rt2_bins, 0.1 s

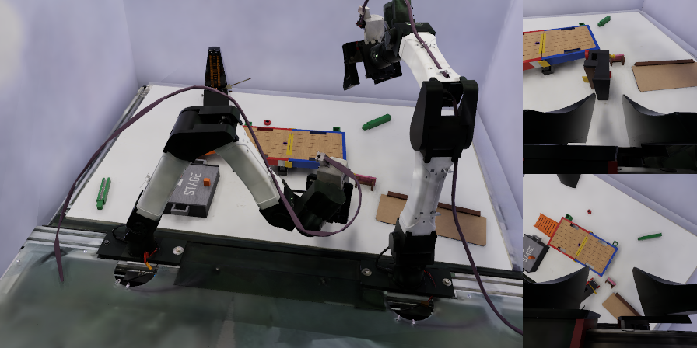R 413 -180 274, 64 43 -64, 53 -85 -4, 90. L 170 -139 74, 93 -33 -19, -33 -94 6, 54. Camera -714 -79 863, 77 11 -63, 14 -99 0

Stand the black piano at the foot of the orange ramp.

0 128 128 128 128 128 128 0 128 128 127 129 127 128 104
